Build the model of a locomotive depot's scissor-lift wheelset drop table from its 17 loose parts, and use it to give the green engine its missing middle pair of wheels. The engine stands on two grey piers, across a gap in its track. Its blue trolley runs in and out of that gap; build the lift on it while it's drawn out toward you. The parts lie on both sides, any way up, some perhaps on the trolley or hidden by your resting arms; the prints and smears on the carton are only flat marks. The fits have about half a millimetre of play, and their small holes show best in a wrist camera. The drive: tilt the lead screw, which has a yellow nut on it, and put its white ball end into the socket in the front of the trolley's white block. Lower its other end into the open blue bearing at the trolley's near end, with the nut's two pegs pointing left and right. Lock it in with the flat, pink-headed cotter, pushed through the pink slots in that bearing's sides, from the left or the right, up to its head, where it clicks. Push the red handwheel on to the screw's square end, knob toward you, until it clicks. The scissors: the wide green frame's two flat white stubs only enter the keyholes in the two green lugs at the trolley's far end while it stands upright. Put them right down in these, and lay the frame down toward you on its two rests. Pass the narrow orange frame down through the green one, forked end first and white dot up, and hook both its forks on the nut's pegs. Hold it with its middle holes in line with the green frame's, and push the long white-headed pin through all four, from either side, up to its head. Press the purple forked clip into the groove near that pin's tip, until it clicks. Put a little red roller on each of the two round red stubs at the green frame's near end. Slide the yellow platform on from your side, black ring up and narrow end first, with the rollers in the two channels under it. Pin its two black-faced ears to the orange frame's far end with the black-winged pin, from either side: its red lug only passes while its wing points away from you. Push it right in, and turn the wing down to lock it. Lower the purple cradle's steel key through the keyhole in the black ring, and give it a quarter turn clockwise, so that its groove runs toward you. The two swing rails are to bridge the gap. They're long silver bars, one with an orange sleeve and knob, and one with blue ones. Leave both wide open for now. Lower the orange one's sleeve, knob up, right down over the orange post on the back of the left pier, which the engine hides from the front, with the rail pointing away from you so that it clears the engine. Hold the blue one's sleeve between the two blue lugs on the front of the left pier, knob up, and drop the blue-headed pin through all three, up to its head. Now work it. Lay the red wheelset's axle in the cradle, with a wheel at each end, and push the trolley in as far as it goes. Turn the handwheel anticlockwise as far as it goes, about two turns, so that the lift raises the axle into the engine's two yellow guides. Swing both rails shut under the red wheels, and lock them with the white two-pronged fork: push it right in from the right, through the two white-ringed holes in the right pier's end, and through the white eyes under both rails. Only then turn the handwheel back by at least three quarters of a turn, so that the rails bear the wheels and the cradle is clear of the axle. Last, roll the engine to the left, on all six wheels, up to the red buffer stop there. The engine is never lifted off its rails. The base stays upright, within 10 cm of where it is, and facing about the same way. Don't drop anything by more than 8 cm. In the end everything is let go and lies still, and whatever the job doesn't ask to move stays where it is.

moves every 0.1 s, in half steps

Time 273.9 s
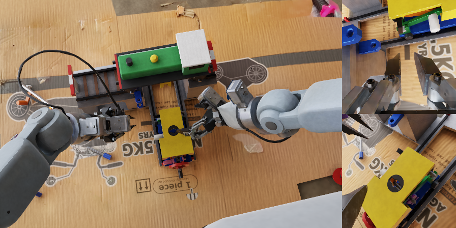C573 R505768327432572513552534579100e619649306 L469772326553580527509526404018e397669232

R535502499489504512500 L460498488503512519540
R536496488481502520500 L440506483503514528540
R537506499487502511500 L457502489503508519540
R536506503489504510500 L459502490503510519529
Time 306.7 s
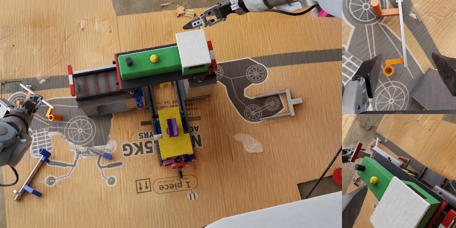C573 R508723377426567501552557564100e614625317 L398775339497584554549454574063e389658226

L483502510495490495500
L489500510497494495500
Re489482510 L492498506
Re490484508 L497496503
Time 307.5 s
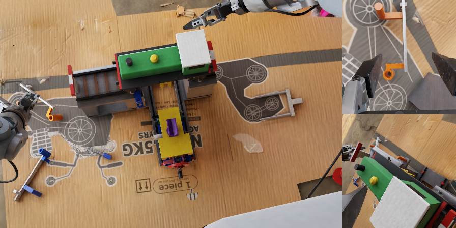C573 R508723377426567501552557564100e613623318 L396775340498586552545455577063e389658227

hold
hold
hold
hold
hold
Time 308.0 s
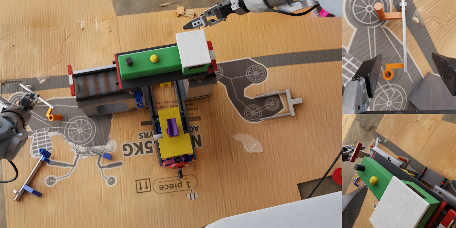C573 R508723377425567501552557564100e613623318 L396775340498586552545455577063e390659228

L498524516500500498465
L497542528500500498465
L497536520499500498475
L492532515498500500492
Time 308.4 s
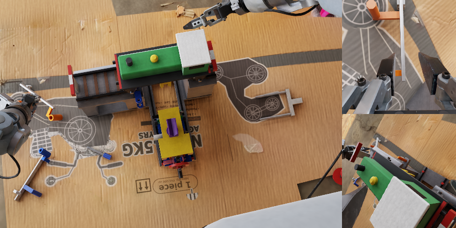C573 R508723377425567501552557564100e612623318 L396780345499585552544454577029e393663232

L492532516
L500534515
L498526508499500498500
L497520505
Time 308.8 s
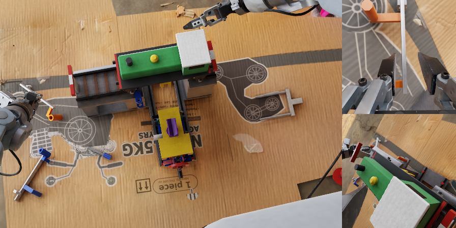C573 R508723377425567501552557564100e612623318 L396785348500586552544453577028e396666236

L494516507
L500516506
L501516504
L501516504
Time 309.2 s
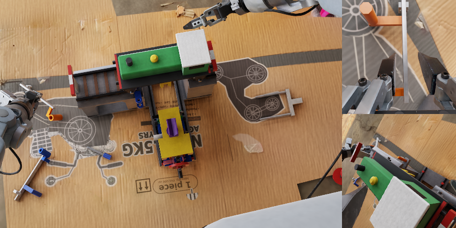C573 R508723377425567501552557564100e612623318 L395788349500586552543453577028e398668238

L500516506
L501512504
L500508500500502502472
L500504498500502502472
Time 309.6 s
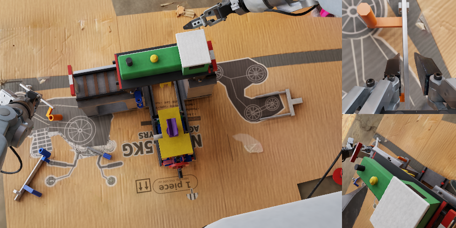C573 R508723377425567501552557564100e612623318 L395789350500585552544453577012e399669240

L503504497500500500483
L504502499
L504502499
L502502499
L502502499
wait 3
L504482501
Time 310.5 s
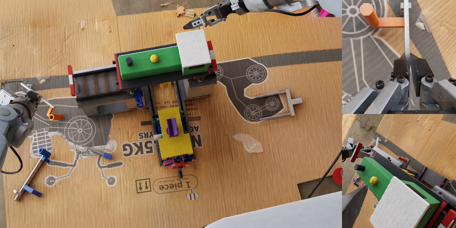C573 R508723377425567501552557564100e612623318 L396789350500586552544454577006e399669240

L507460504500502502496
R500498500 L511448530499506504496
L519446554501508504496
R500498500e490484508 L525446566503508505496
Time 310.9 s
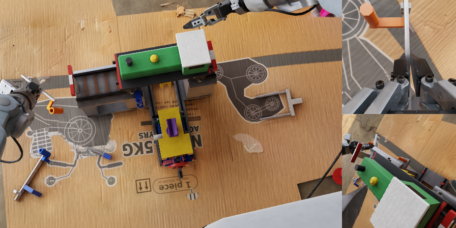C573 R508723378425566501552557564100e612623318 L398781355499586551548456576006e397666242

Re487482509 L525454564500508506496
L523460566500510508496
L524460570502510507496
L508474541501504504496
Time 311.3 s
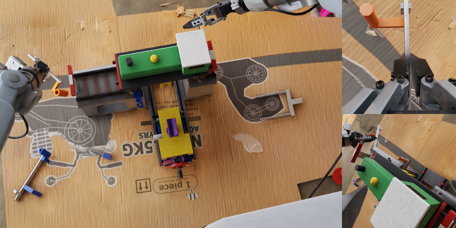C573 R508723378425567501552557564100e611621319 L404774367499586551555458572006e400666250

L509476539499504506496
Re488486507 L515472547498508508496
Re485484509 L529460567500510506496
L512472544501506504496
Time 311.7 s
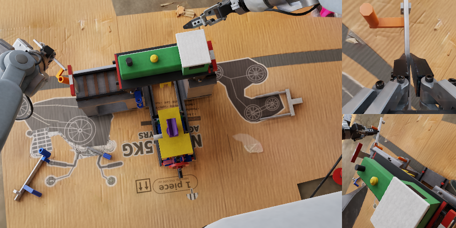C573 R508723377426567501552557564100e610619320 L409769376498586550560461570006e403665257

L511476540500506506496
L515474545500508508496
L534460562500510508496
L516470541500506506496
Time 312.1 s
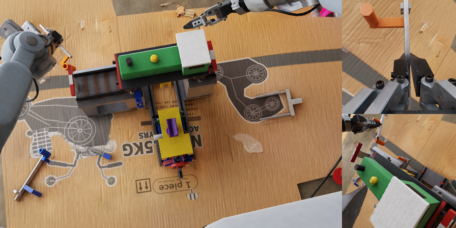C573 R508723377426567501552557564100e610618320 L414764385497587550566464566006e407664264

L515472537500506506496
Re488488507 L523472539498510510496
Re488488507 L542460556500512510496
L523470539501508504496
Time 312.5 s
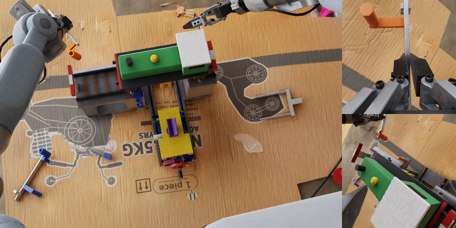C573 R508723377425567501552557564100e609617321 L420759393496587549572468561006e411662271

L519474530500508506496
L525472531499510512496
L552460546500514510496
L560456542500514510496
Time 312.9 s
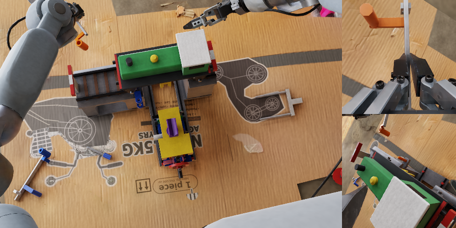C573 R508723377426567501552557564100e609617321 L428754399494587549579474556006e416660277

L550460531499514514496
Re488490505 L555462526499516514496
Re488490505 L565464519499516512496
L567464511499516512496
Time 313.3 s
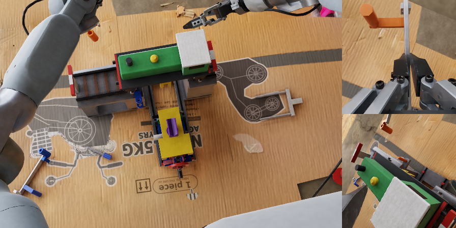C573 R508723377425567501552557564100e608616321 L440747403491587548586483548006e421657283

L567468504499518512496e511476523
L569468497499518512496e506476518
L565470487500516515496
L570474483499516512496
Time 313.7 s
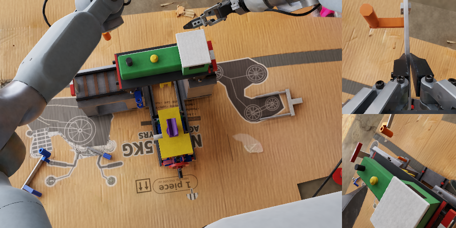C573 R508723377426567501552557564100e608616321 L453743401489587548592491538006e422655286

L572484477500516510496
L566488473500514510496
L559496471500512508496
Re490494506 L542500482499508506496
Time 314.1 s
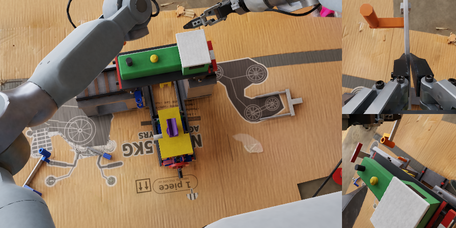C573 R508723377425567501552557564100e607615321 L466741396488586549596497529006e424655287

Re490492506 L523512483499506504496e503492505
L514520485e500494502
L508520485
L507514489500502502496
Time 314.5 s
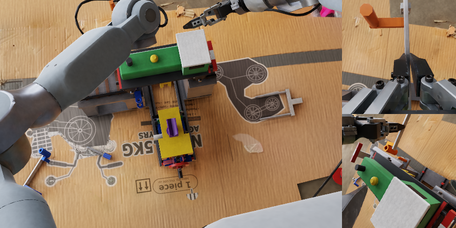C573 R508723377425567501552557564100e607614322 L469744392487586549596499527006e425655287

L507512489
L504512493
L501512494
L501514496
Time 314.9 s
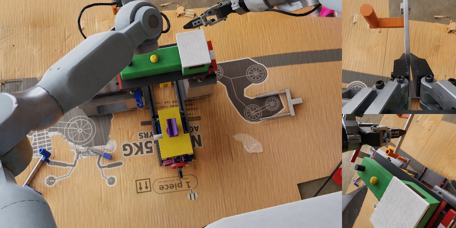C573 R508723377426567501552557564100e607614322 L470747391487587548596499527006e425656286

L499512496
L499512496
L496506499
L496502501
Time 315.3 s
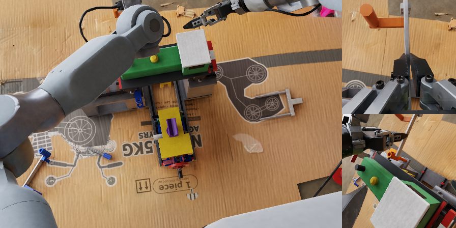C573 R508723377425567501552557564100e607614322 L470749390488587548596499526006e425657286

L495498503
L495498503
L497498503
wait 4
L502494500502500499496
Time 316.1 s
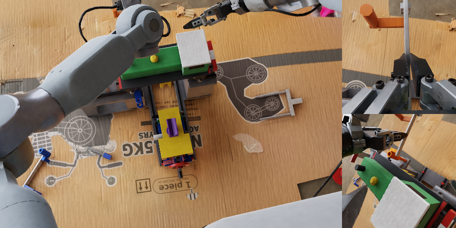C573 R508723377425567501552557564100e607614322 L470749390487586549596499527006e425657286

L502490500503500495496
L502492500
hold
hold
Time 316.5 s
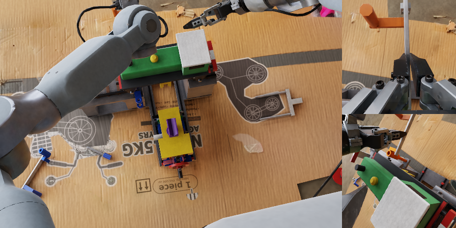C573 R508723377425567501552557564100e607614322 L470748390489586550596497526006e424657285

hold
L502502499
L500504498500502500496
L500508498
L499512498
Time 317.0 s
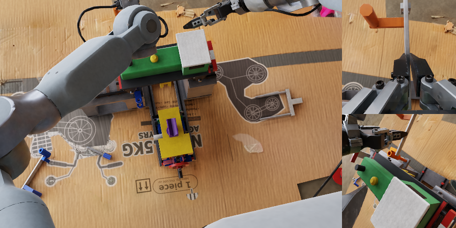C573 R508723377425567501552557564100e607614322 L471748391490586550597496526006e424657285

L497516497
L499516498
L498516500
L498518500
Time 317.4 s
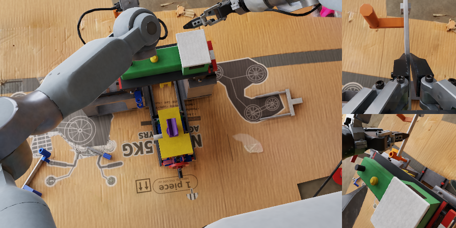C573 R508723377425567501552557564100e607614322 L470751390490586550597497526006e425658285

L499514498
L500514498
L500516500
L500514498
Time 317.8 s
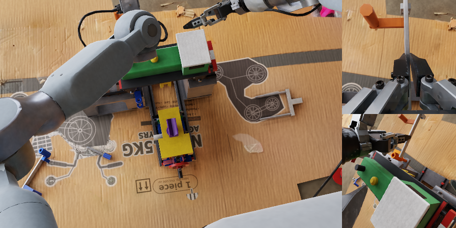C573 R508723377425567501552557564100e607614322 L470753390490586550597497526006e425659285

L499514498
L498516500
L500516498
L499514498
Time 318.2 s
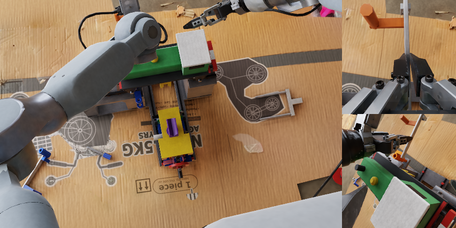C573 R508723377425567501552557564100e607614322 L470755391490586550597497526006e426659285

L499516498
L499514498
L499516498
L499520498
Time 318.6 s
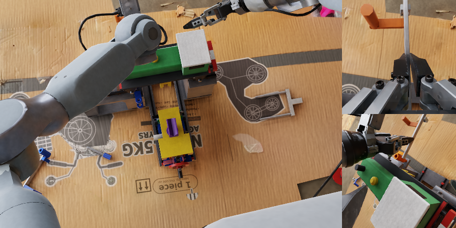C573 R508723377425567501552557564100e607614322 L470757391490586550597497526006e427660285

L499518498
L500500500
L500500500
L500500500
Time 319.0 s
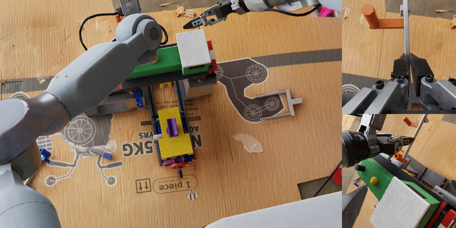C573 R508723377425567501552557564100e607614322 L470757391489586550597497526006e427660285

L499500498
L499498496
hold
hold
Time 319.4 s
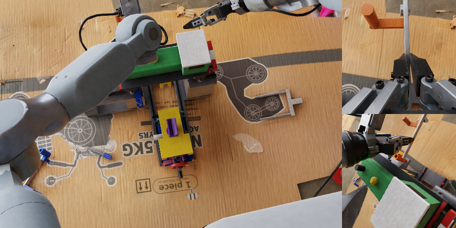C573 R508723377425567501552557564100e607614322 L470757391490586550597497526006e427660285

hold
hold
L500502498500500500514
L500502500500500500510
L498500500500500500508
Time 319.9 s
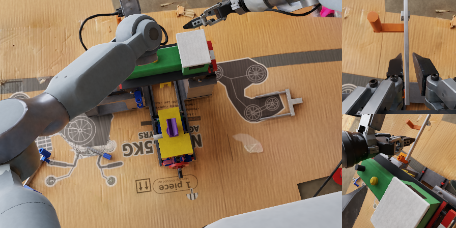C573 R508723377425567501552557564100e607614322 L471757391490586550597497526014e427660285

hold
hold
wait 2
L501490494
L503478486
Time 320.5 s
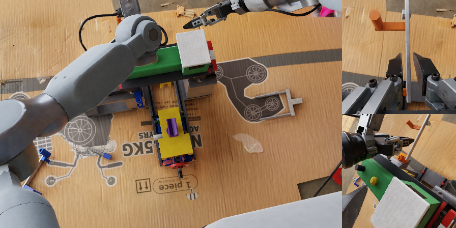C573 R508723377425567501552557564100e607614322 L470756389489586550597497526015e426660285

L508460477
L510442476
L511458488
L511480499
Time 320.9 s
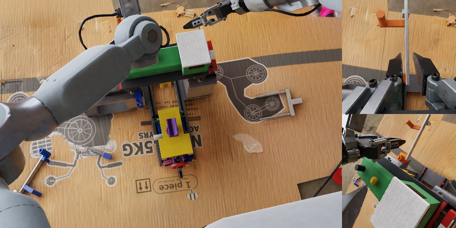C573 R508723377425567501552557564100e607614322 L471749385489586550597497526015e421658283

L504496501
hold
hold
hold
L494482492500500498540
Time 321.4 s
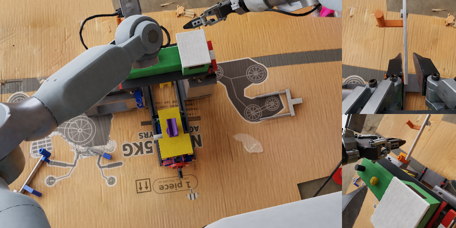C573 R508723377425567501552557564100e607614322 L471748385490586550597497525020e420657282

L486466482501500496540
L467460475504502493537
L456462470505502489518
L452470467505502489508
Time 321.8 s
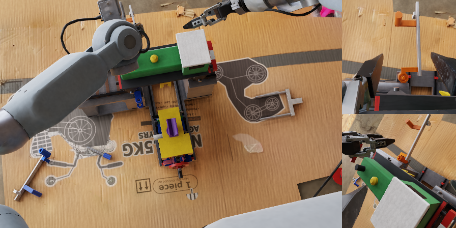C573 R508723377425567501552557564100e607614322 L463742380494585552596491525061e409654275

L457476466503502488500
L454484460503502486500
L446484460503502486500
L448490454502502490500
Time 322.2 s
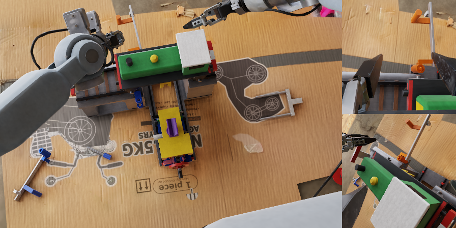C573 R508723377425567501552557564100e607614322 L452738373503584554595482524062e397650262

L453494451502502490500
L455498450502502490500
L452502447502500492500
L456504446502498492500
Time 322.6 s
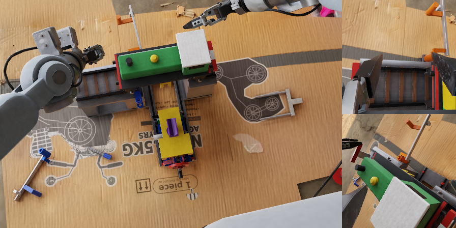C573 R508723377425567501552557564100e607614322 L442737363508583556594475524062e389646249

L458508444500498492500
L461512443
L461514441501500496500
L466516438501500494500
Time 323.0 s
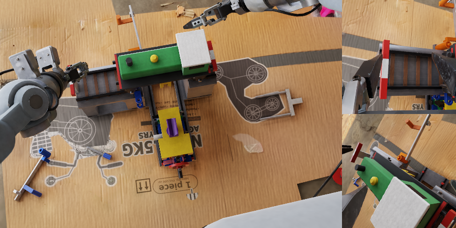C573 R508723377425567501552557564100e607614322 L433739352511582557592471524062e384641237

L465524435
L465526434499498498500
L469526434499496496500
L469526434
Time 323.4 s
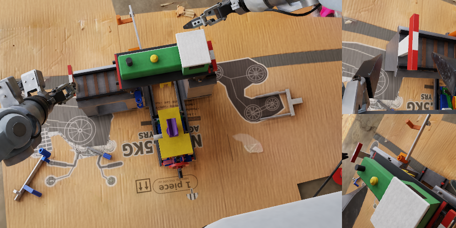C573 R508723377425567501552557564100e607614322 L426743340512581558591468526062e381637226

L471528433499498498500
L471530433
L474532432499498498500
L474532432
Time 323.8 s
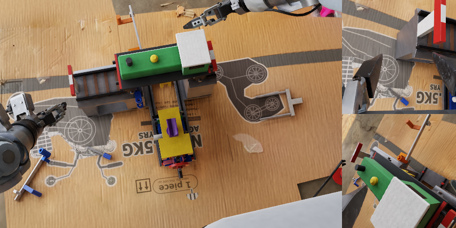C573 R508723377425567501552557564100e607614322 L420747328512580558590466527062e380632218

L474534432498496500500
L473534434
L478536431500498498500
L476536432
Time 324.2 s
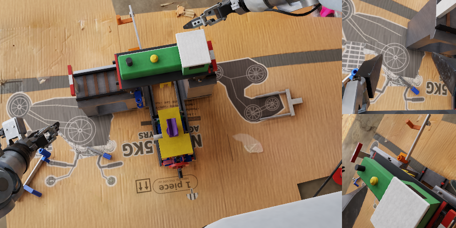C573 R508723377425567501552557564100e607614322 L415753316512579560589465528062e379629213

L473540427498496500500
L474538432
L476540430498496500500
L476540430
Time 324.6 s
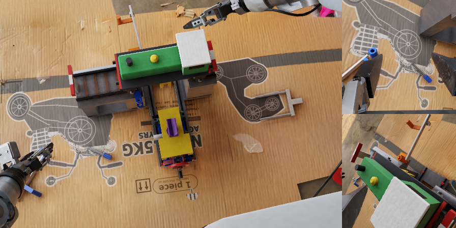C573 R508723377425567501552557564100e607614322 L410760304511579561588464531062e379627210

L476540430
L476540430498496501500
L478540433
L481540429498496500500
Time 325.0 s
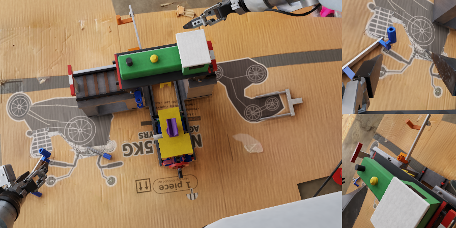C573 R508723377425567501552557564100e607614322 L405766292509579561588464533062e380627208

L478540431
L481542429500498500500
L482540434500496500500
L483538436
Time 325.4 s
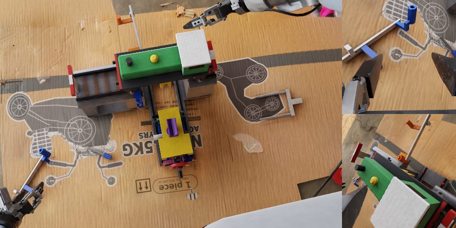C573 R508723377425567501552557564100e607614322 L401773279508578562587464535062e380628208

L488526456
L490522465
L491520469500498500500
L492520467
